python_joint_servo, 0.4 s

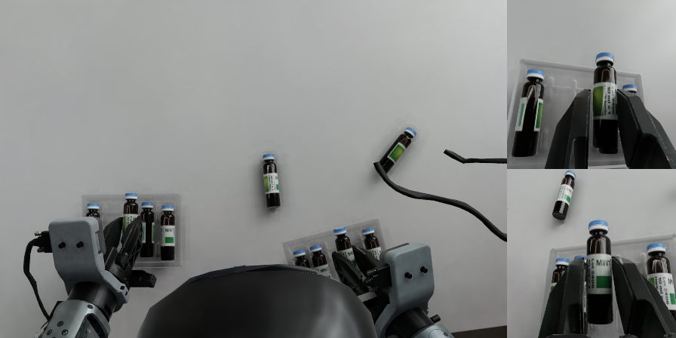R joints 36 -52 30 -47 43 0 -14, 123 -102 48, 71 39 -58, 19 -90 -38, 18. L joints 32 59 -4 -49 -67 13 25, 183 157 50, 75 -23 -62, -8 -96 26, 18. Camera 118 11 723, 18 -1 -98, -8 -100 0
right.servo_j([0.622, -0.901, 0.516, -0.814, 0.748, 0.008, -0.251])
right.gripper.move(0.018)
left.servo_j([0.566, 1.032, -0.077, -0.856, -1.163, 0.227, 0.433])
left.gripper.move(0.018)

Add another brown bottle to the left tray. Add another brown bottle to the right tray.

right.servo_j([0.679, -0.903, 0.528, -0.795, 0.717, -0.049, -0.210])
right.gripper.move(0.004)
left.servo_j([0.633, 1.044, -0.043, -0.850, -1.169, 0.190, 0.394])
left.gripper.move(0.003)
